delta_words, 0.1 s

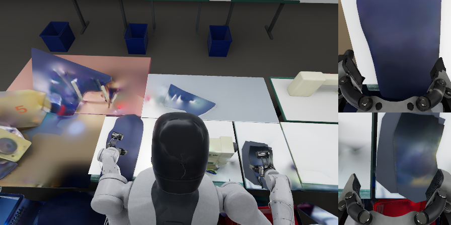R 586 1154 384, 10 77 63, 99 -12 0, 121. L -353 1147 496, -8 83 55, 96 22 -19, 120. Camera 1301, 0 82 57, 100 0 0

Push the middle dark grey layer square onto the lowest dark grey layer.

R right 7 down 6 away 3 tipnear 1 cw 1 L right 0 tipaway 0 open 1
